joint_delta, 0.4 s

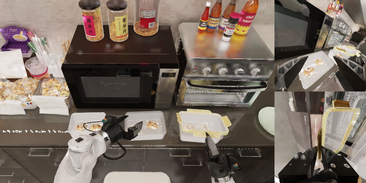R joints -114 -61 96 -96 102 11 60, 390 -283 151, 72 33 60, 64 -2 -76, 5. L joints 88 -72 -80 -132 -50 57 7, 446 20 165, 72 -63 -30, -55 -78 31, 76. Camera 0 3 854, 66 1 -75, 2 -100 1

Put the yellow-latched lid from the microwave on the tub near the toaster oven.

R510505501532500509522495 L479531520511433484547500
